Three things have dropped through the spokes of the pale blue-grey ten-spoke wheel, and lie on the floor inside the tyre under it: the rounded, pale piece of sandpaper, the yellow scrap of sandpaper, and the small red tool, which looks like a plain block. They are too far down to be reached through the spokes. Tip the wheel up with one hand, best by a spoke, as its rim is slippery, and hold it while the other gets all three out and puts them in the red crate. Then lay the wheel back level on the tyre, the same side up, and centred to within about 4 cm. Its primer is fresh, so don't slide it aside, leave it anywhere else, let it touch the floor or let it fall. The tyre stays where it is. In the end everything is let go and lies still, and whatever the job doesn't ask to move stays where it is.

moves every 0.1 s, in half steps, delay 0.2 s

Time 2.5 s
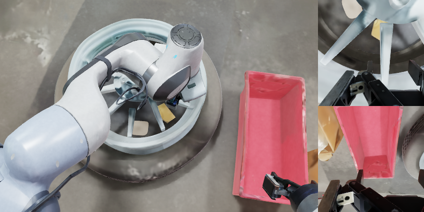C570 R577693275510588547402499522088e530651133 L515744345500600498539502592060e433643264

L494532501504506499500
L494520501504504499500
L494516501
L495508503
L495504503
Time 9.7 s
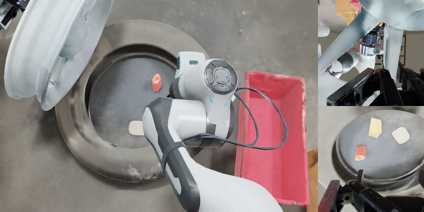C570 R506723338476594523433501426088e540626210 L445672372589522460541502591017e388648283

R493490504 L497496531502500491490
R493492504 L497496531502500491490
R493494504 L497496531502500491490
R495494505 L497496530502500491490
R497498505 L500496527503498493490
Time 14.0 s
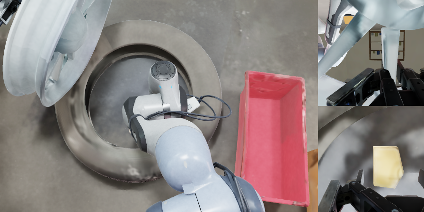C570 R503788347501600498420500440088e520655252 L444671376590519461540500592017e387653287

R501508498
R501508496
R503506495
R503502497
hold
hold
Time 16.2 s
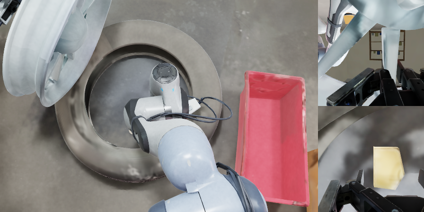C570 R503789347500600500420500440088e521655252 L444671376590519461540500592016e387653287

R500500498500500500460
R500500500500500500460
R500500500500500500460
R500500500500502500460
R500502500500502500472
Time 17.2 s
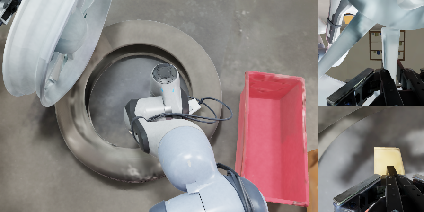C570 R504789347500600500420500440001e521654252 L444671376590519460540500592016e387653287

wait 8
R500502500500500500540
R500502500500500500540
R500502500500500500540
R500502500498500500540
R500502498498500500540
R500502498498500500539
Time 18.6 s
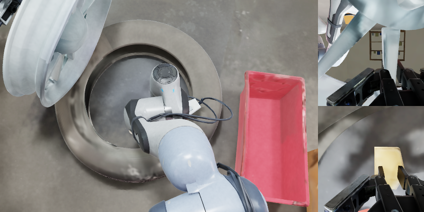C570 R504789347500600500420500440041e521654252 L444671376590519460540500592016e387652287

R498502499498500500527
R498500500500500500514
hold
hold
hold
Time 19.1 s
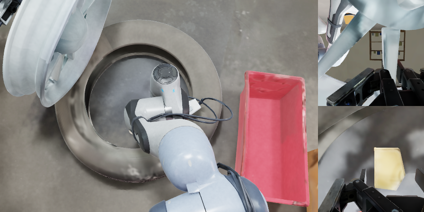C570 R504789347500600500420500440080e521655252 L444671376590519460540500592016e387652287

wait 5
R498502500
hold
R500504502
R500508502
R503512503
R503514505
R503514505
R504512509
R502508510
R503504512
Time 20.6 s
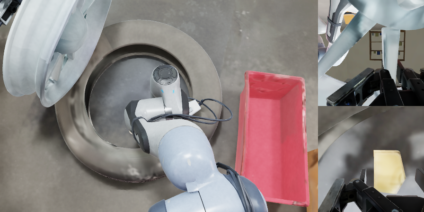C570 R504791346500600499420500440080e521655253 L444671376590519460540500592016e387652287

R501502512
R501502512
R501502512
R502502510
R502504508
R499502504
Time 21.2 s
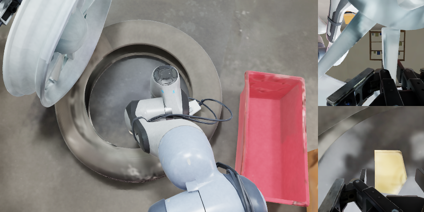C570 R504791347500600500420500440080e521656253 L444671376590519460540500592016e387652287

hold
hold
hold
hold
hold
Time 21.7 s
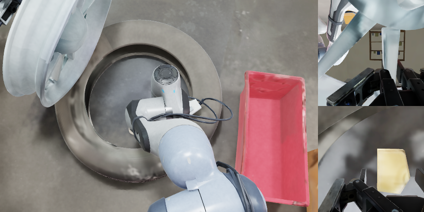C570 R504792347500600500420500440080e521656254 L444671376590519461540500592016e387652287

hold
R500500498498500500460
R500500498498500500460
R500500498498500500460
R500500498498500500460
R501496496498500500460
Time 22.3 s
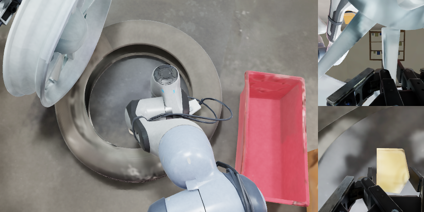C570 R504791348500600501420500440046e521656254 L444671376590519461540500592016e387652287

R503498493498500500460
R503498493498500500460
R503498493498500500460
R501498494
R500498492
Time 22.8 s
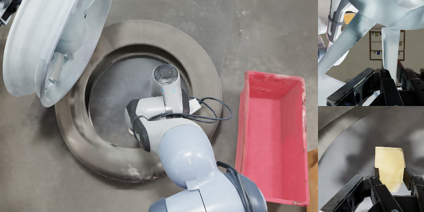C570 R504791348500600500420500440042e521656254 L444671376590519461540500592016e387652287

R500498492
R501498494
R501498494
R501498494
R501498494
R501496496
R501496496
R501496496
R501496496
R501496496
R499496496
R500498498
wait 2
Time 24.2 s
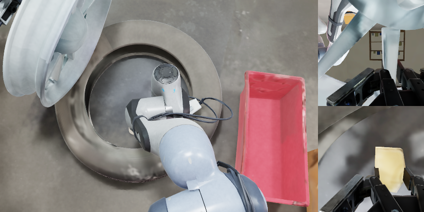C570 R504791347500600500420500440042e521655253 L444671376590519461540500592016e387652287

R500480500
R500464500
R500426500
R501396498
R503356497
R508330498
R521318491501498494490
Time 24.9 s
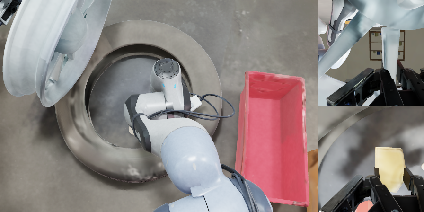C570 R503778347498600499420498440042e523649248 L444671376590519461540500592016e387652287

R534316486502496491490
R565336469502488491490
R590356455502480491490
R626398432503470493490
R649432416503464493490
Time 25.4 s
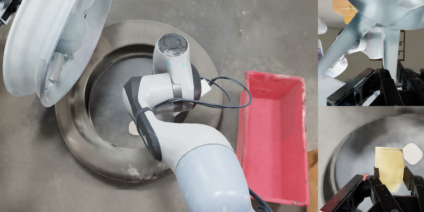C570 R507744343497600499424497436042e530636233 L444671376590519461540500592016e387652287

R662464401503460493490
R664480394503458493490
R662486393504458493490
R659486396504458493490
R658484400507456494490
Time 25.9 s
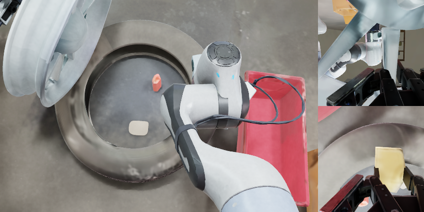C570 R535734326497600497443496418042e541627215 L444671376590519461540500592016e387652287

R656482404509456494490
R657492406509456494490
R657500408509458494490
R641542418507462494490
R627578429507466494490
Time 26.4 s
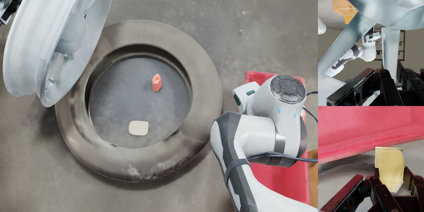C570 R565733305497600497469496405042e548624198 L444671376590519461540500592016e387652287

R592624456506474492490
R564656477504482493490
R541676499502490491490
R530690514500496490490
R524676525498500490490
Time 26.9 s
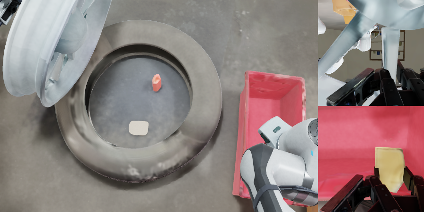C570 R579753292496600500485500401042e551625197 L444671376590519461540500592016e387652287

R525658529498500490490
R524626533498500490490
R522598534500500492490
R523570536502500491490
R525550537503500493490
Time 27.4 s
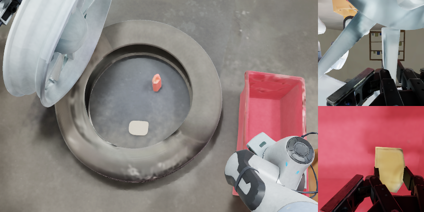C570 R579781290497600499486498401042e549629219 L444671376590519461540500592016e387652287

R527534535503500493490
R528526533503500493490
R526518531503502495490
R525514529505502495490
R523512530505500495490
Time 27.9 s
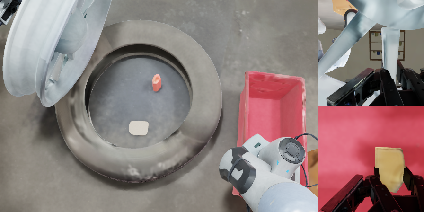C570 R580787291497600498486498401042e548632228 L444671376590519461540500592016e387652287

R523510530503500493490
R523510528503500493490
R523510528503500493490
R520510524501500494490
R514510515
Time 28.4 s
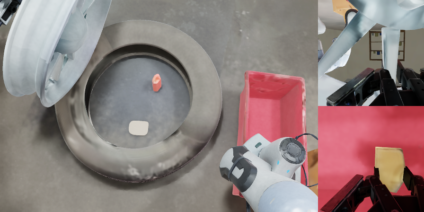C570 R581787293498600500486499401042e548633229 L444671376590519461540500592016e387652287

R508508508
R505502503
hold
R498494499
R497494497
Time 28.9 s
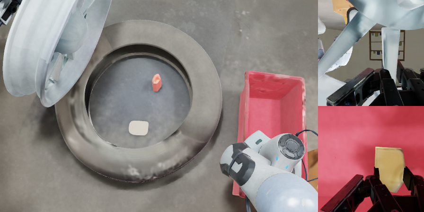C570 R583789295500600499486499401042e548634232 L444671376590519461540500592016e387652287

R497494497
R497494497
R497494497
R497494497
R497494497
R497494497
R497494497
R495494497
R497494497
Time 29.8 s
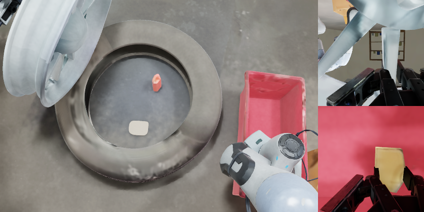C570 R583789295500600499486499401042e548634232 L444671376590519461540500592016e387652287

R497496495
R497498495
R497500495
hold
hold
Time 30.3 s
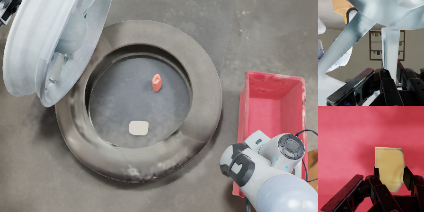C570 R583788295500600500486500401042e548634231 L444671376590519461540500592016e387652287

hold
hold
hold
R500498502500500500540
R500498502500500500540
R500486502500500500540
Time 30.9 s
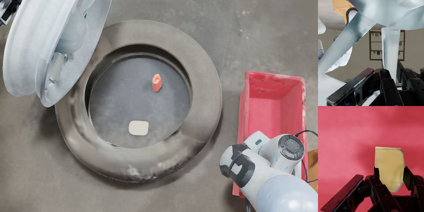C570 R582788294500600499486499401042e548634231 L444671376590519461540500592016e387652287

R500474502500500500538
R500442500500500502525
R498414499500502502512
R495368497
R493332497
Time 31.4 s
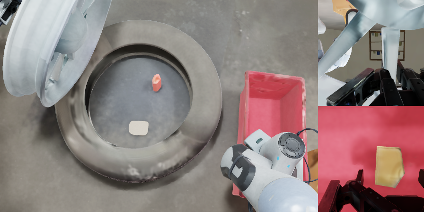C570 R583783295502600499486499401088e548631224 L444671376590519461540500592016e387652287

R485310497503500505500
R482300500503500505500
R457312516
R433328532
R392378556502498500500
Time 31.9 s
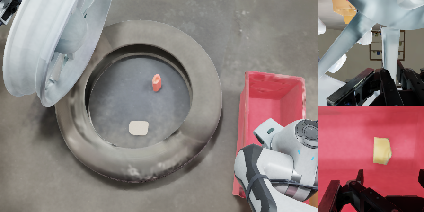C570 R581751295500600499485499401088e551625201 L444671376590519461540500592016e387652287

R361422573
R341470584498494499500
R332500588496494499500
R331516595494496501500
R330526601493498504500
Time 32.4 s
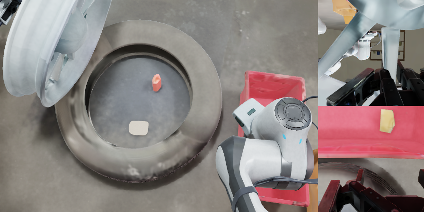C570 R557733304501600503487503401088e549624192 L444671376590519461540500592016e387652287

R330530607493498504500
R326532610495498503500
R322532611495498503500
R318532610495498505500
R316534608495498505500
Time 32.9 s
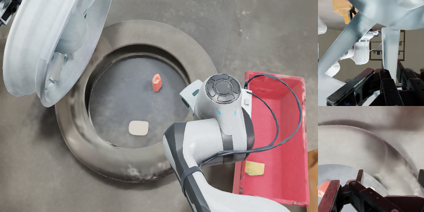C570 R526735318503600502489502401088e542625206 L444671376590519461540500592016e387652287

R315538606493498506500
R321564597493498506500
R325590588491498506500
R355634564491498506500
R381670546491500506500
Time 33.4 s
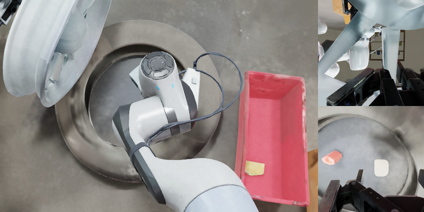C570 R495739332503600504491504400088e531632224 L444671376590519461540500592016e387652287

R420696527494500508500
R447708510494502510500
R465688500496502509500
R473664492496502509500
R477630491496502509500
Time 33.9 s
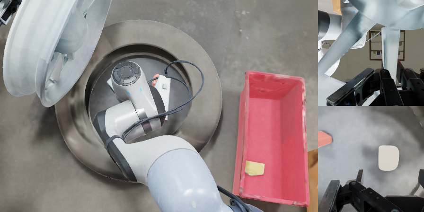C570 R483770335504600501493502400088e521642239 L444671376590519461540500592016e387652287

R477604491496504509500
R478580493498504509500
R478566495498504509500
R480556494498504509500
R481548496496504509500
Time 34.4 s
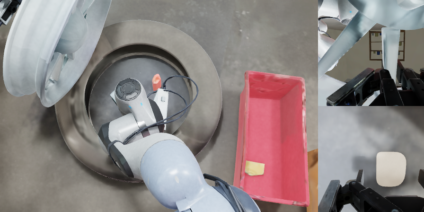C570 R482786334504600501493502400088e517649246 L444671376590519461540500592016e387652287

R481542498496504509500
R481536498496504509500
R482534500498504509500
R482532500498504509500
R481532498496504509500
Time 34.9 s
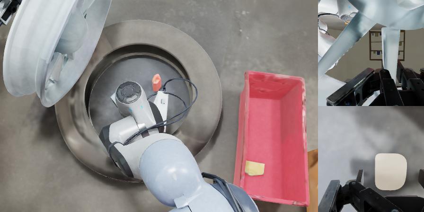C570 R482788333504600501493501400088e517651247 L444671376590519461540500592016e387652287

R481534498496502509500
R485530499497502507500
R491522504
R496510507
R498500509
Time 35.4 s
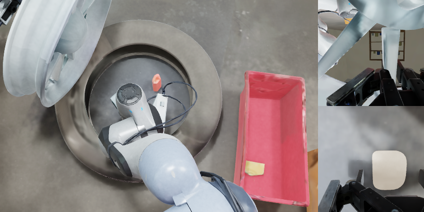C570 R480792332501600500490500400088e516652248 L444671376590519461540500592016e387652287

R498494509
R499494504
hold
R501500494
R501500494
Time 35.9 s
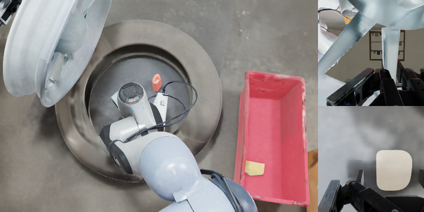C570 R480792334500600501491501400088e517653249 L444671376590519461540500592016e387652287

R503500493
R503500495
R503500495
R501500498
R501498498
hold
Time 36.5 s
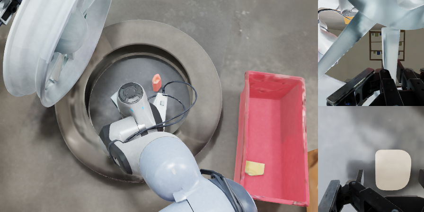C570 R480792333500600500491500400088e517653249 L444671376590519461540500592016e387652287

hold
R502498500500500500460
R502498500500500500460
R502498500500500500460
R502498500500500500460
R501502496498500500460
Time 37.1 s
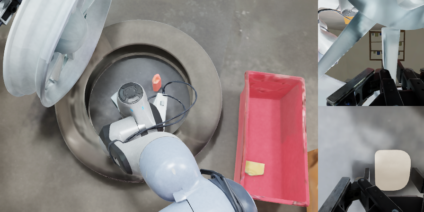C570 R480792334500600500491500400054e517653249 L444671376590519461540500592016e387652287

R501502496500500500460
R501502496500500500460
R501502496
R501502496
R501502496
R501502496
R501502496
R501502496
R501502496
R501502496
R501502496
R501502496
R501502496
R501502496
R502484500
R502468501
R502428508
R501390514
R502340524
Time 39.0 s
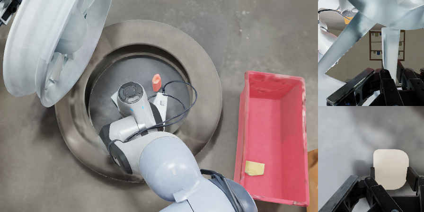C570 R480791333500600500491500400054e517651247 L444671376590519461540500592016e387652287

R501306533
R512290536
R525290535
R561312525
R592334516
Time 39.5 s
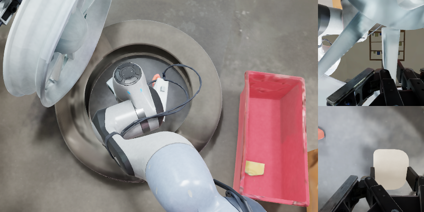C570 R481760336499600499491499400054e523642239 L444671376590519461540500592016e387652287

R631378498
R659410486501504498490
R678444469
R683462458
R684468451502504500490
